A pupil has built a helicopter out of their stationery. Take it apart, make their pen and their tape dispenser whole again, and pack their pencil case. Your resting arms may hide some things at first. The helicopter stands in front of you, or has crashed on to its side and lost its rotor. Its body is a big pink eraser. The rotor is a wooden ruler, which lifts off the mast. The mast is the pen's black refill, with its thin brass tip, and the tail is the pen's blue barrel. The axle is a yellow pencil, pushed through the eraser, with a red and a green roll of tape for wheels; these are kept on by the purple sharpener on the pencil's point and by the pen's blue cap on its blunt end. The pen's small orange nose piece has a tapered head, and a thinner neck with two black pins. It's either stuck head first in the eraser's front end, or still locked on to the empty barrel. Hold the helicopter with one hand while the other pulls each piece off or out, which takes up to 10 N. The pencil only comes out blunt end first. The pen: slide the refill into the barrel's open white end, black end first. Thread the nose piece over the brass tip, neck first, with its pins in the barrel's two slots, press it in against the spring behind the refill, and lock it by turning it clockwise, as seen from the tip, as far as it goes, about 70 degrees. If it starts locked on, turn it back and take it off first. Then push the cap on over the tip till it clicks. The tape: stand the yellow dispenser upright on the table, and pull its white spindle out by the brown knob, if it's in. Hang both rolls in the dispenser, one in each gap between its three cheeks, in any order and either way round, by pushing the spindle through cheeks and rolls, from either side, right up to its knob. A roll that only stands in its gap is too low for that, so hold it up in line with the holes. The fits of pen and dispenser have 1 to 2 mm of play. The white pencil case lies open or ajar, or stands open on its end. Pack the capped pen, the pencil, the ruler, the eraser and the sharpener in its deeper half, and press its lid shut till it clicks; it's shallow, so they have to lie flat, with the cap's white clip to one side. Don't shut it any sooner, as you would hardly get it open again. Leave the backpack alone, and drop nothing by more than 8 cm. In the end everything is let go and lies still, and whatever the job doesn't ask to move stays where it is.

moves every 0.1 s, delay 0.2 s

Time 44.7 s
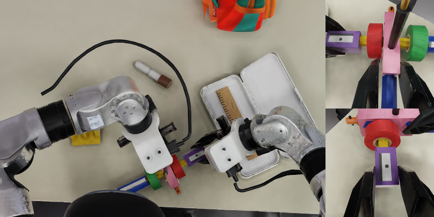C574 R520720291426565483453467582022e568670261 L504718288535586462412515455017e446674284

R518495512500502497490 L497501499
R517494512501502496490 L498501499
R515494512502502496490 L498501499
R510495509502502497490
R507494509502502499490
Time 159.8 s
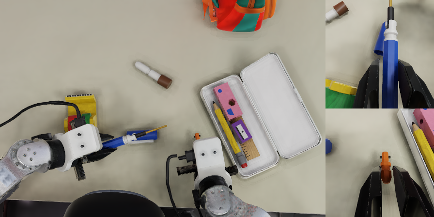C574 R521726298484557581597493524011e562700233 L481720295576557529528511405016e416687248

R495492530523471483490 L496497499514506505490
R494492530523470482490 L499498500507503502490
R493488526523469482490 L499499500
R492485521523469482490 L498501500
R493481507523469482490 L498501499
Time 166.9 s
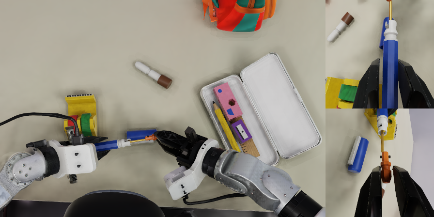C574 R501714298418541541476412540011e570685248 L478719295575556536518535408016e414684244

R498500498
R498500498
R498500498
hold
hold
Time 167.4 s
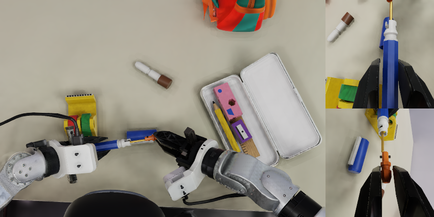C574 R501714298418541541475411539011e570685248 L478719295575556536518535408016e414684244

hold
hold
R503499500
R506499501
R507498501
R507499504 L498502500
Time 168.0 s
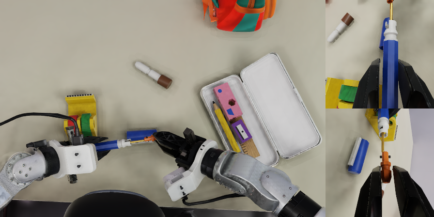C574 R500714297418541540475411538011e570685248 L478719295575555536517536408016e414684244

R505499503 L498502500
R504500503 L498502500
R504499503 L498502500
R504499503
R504500503
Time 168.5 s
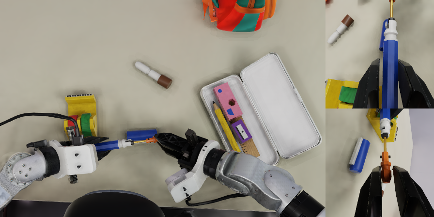C574 R501714297417541539474411538011e571684247 L478719295575555536517536408016e414684244

R502500503
R502500502
hold
hold
hold
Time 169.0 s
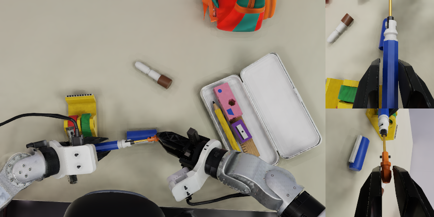C574 R502713298418541540475411538011e571683247 L478719295575556536517535408016e414683244

hold
R503499501
R506499502499499501490
R508498502
R508498501
R505497501
R504498501499499501490
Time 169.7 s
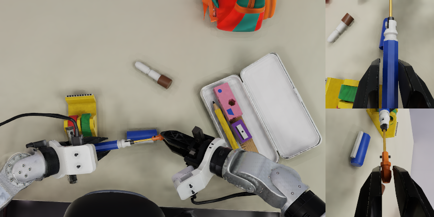C574 R504713298418541540475412540011e571682247 L478719295575556536517536408016e414683244

R505498501
R505498502
R503498502
R500498501
hold
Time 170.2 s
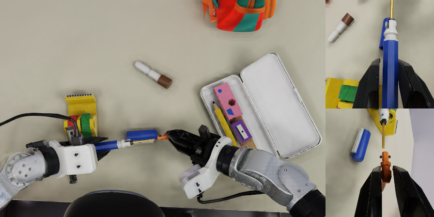C574 R507713298417541538476412541011e572681246 L478719295575556536517536408016e414683244

R500498500
hold
hold
hold
hold
hold
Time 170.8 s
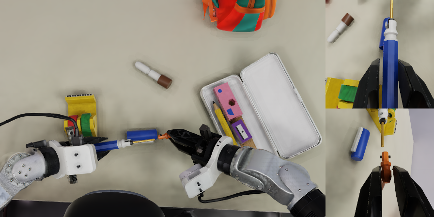C574 R507713299417540538476412540011e572681246 L478719295575556536517536408016e414683244

R499501499
R499502499
R498502499
R498503499
R498503499
R499503499
R500503499
R500504499
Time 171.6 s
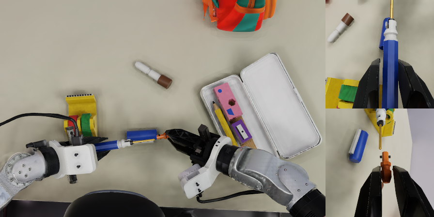C574 R506712299417540539476411540011e572681247 L478719295575556536517536408016e414683244

R500504499
R500503499
R501502500
hold
hold
hold
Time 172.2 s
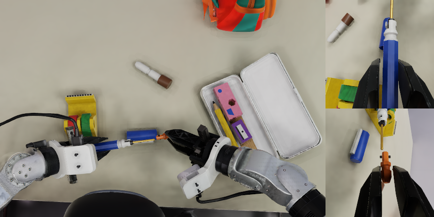C574 R506713298417540539476412540011e572681247 L478719295575556536517536408016e414683244

R500501499
R500501499
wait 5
R498500499
R496501499
R495501499
R495502499
R495501499
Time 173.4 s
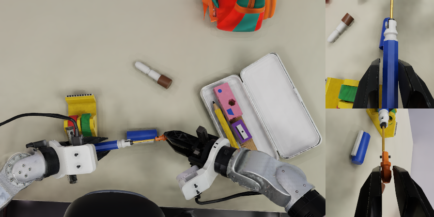C574 R505713298417540538476412540011e572682247 L478719295575556536517536408016e414683244

R492502499
R489502499
R486502499
R486502499
R487502498
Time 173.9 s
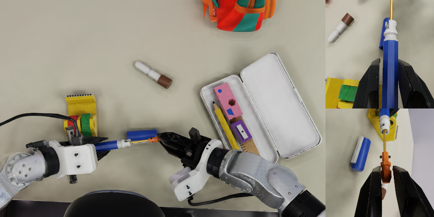C574 R502714297417540538476412540011e571684247 L478719295575556536517536408016e414683244

R487502498
R491501499
R495501500
hold
hold
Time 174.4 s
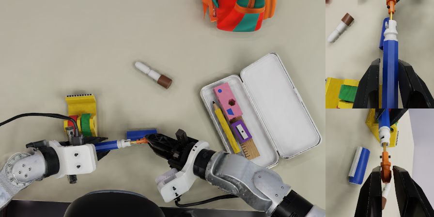C574 R497715297417540538476412541011e569687249 L478719295575556536517536408016e414683244

hold
hold
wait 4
R496500499501501500490
R492501498501502501490
R491502498
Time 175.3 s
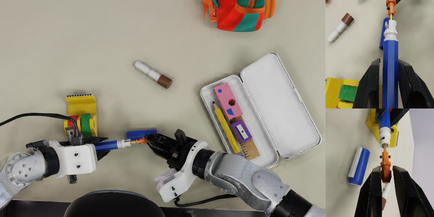C574 R496715297417540539476412540011e568688249 L478719295575556536517536408016e414683244

R493503498
R495503499
R495502498
R494502499
R494502499
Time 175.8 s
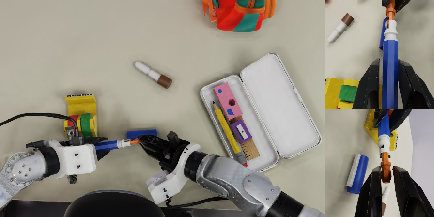C574 R493716297417539540477411540011e567690250 L478719295575556536517536408016e414683244

R494502499
R495502499
R496501498
R497500498
R499500498
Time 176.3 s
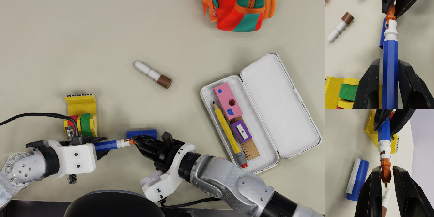C574 R491716297418540541477411540011e566692250 L478720295575556536518535408016e414683244

hold
hold
R499500498
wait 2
R498500499
R497500499
R498501499493501499490 L501500500507499501490
R498500499486503498490 L501499501515497502490
R499500499480504498490 L501498501520496503490
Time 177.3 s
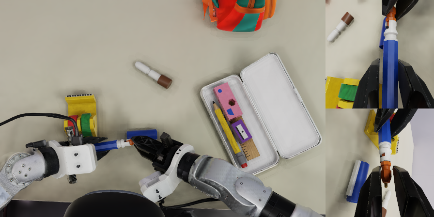C574 R490717296418540540477412540011e565692251 L478720295575556536518536408016e414683244

R499499500478505498490 L501497502522497503490
R499499500478504498490 L501497501522497503490
R500499499477504498490 L502497501522497503490
R500500499477504498490 L502498500522496503490
R500500499477505497490 L502498501522496503490
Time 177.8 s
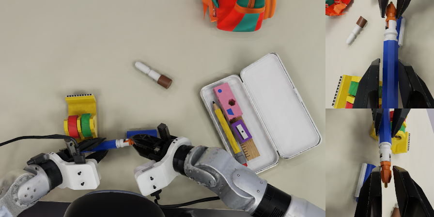C574 R490717296421553532476426564011e563692255 L477719295570546555521560423016e414684239

R500500499478505497490 L501499500522496503490
R500500498477505497490 L502499500522497503490
R500501497484503499490 L502499499514498502490
R500501498491501500490 L502500499507499501490
R499500498496500501490 L501500498
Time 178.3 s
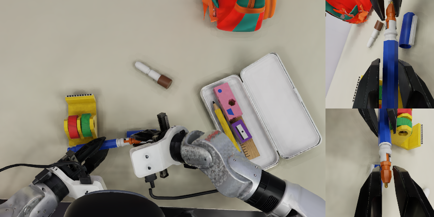C574 R490717296425564520480450584011e561691260 L477719296565528571522582447016e415688236

R499499498
R498499498
R498499499
hold
hold
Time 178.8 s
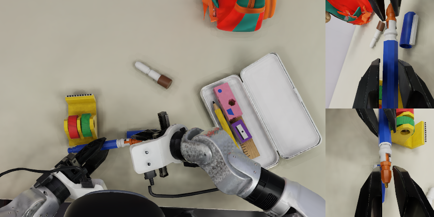C574 R490717296426564518481454586011e560691261 L478719296564526572522584450016e415689235

hold
hold
R500499500500499500514
R500500500500499500512
R500500500501500500509
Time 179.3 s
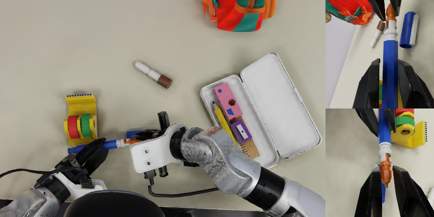C574 R490717296425564517481455587012e560691261 L478719296564526572522584450016e415689235

R502501504 L499502500
R502500504 L499502500
R503501502 L499502500
R511492499498501500500 L489492494503502505490
R518482496495501500500 L478483487508504509490
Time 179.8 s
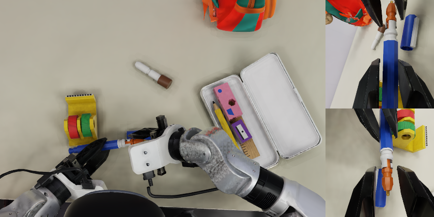C574 R489717295424564516480455587021e560691261 L478718295565525572522584451016e415688235

R525495503481504504522 L482482490508503507490
R526512511469506507522 L495485499506501501490
R524524518464508508513 L501491504503499498490
R521524519466507508500 L499498502
R507521512477505506500 L498499502
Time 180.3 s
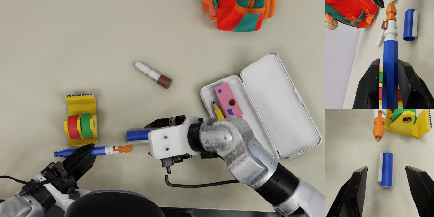C574 R498717297423564505486475596042e562690260 L473714292566526571514589456016e412678234

R495519506487503504500 L498500502
R492512500494501501500 L498500501
R496504500
hold
hold
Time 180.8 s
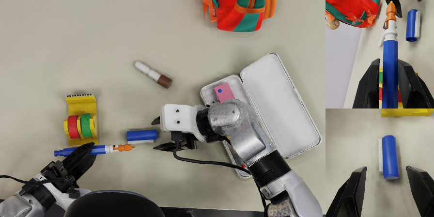C574 R499726300419558493492501600043e557693262 L473714292565525572514589456016e412678234

hold
hold
hold
hold
hold
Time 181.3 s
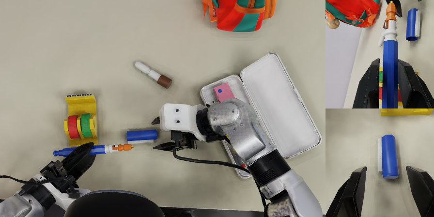C574 R499726300419558493492501600043e557693263 L473714292565525572514589456016e412678234

R493506500
R486512500
R483515500501500500500
R486514500
R491510500
R494507500
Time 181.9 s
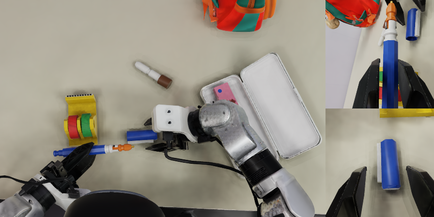C574 R495729300418557493493502600043e554695264 L473714292565525572514589456016e412678234

R497504500501499500460
R498502500501499500460
R499501500501499500470
R499501499500499500476
R499501499500500500476
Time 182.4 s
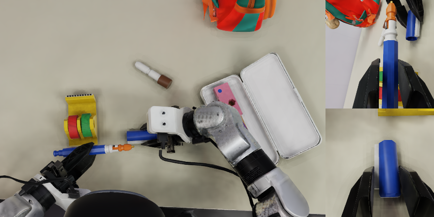C574 R493731301418558494493500600025e553696264 L473714292565525572514589456016e412678235

R499501499500500500476
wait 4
R501487498498501501490 L508499513498508507490
R503473496496502501490 L515498525496516514490
R516470485485508506490 L520499534493522519490
R526474475475513511490 L520504532490523521490
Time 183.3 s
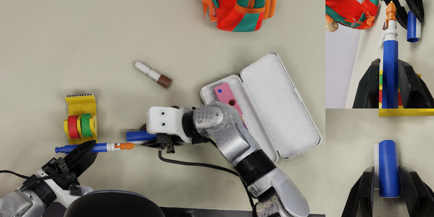C574 R494730300419558494493501600025e554695263 L475712295568528568508590456016e413679237

R535480472469517515490 L517507528490520519490
R538480476468518516490 L512509523490516517490
R532482498472516515490 L505509512493509511490
R525484517475515514490 L500506505496503505490
R509489524482511510490 L498503501
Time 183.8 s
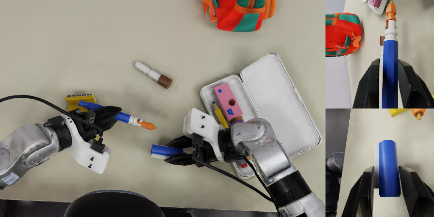C574 R507722290410543493511538592025e563693254 L484711308575551543471583453016e417685254

R497492519487508507490 L499499502
R493495510494503504490 L500498503
R497497504497502502490 L500497503
R501499502 L500497502
R501497501 L500497502
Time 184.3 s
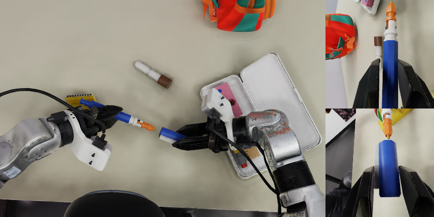C574 R509719297405531497516557581025e562692257 L484713308574554541467581451016e418686256

R501497501 L500498502
R501497501 L500498502
R501498501
hold
hold
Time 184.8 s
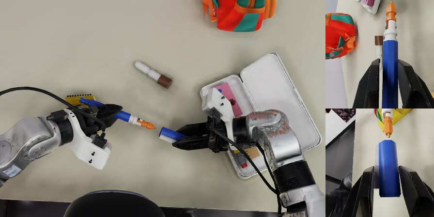C574 R509719297405530497516558580025e562692257 L484713309573554541468581451016e418686256

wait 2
R497499503501499499490
R495499505
R490499505
R487501503
R485501504
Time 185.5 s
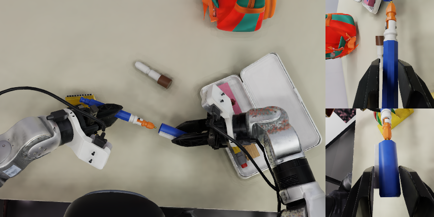C574 R508717298405530497516557581025e561692258 L484713309574554541468581451016e418686256

R484500503
R483499503
R484498503
R484498503
R485498502
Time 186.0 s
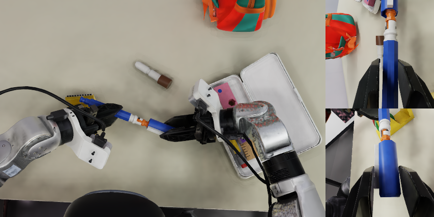C574 R502717301405531497516557581025e558693261 L484712309574554541468581451016e418686256

R485499502
R485499502
R485499502
R486499502
R491499502
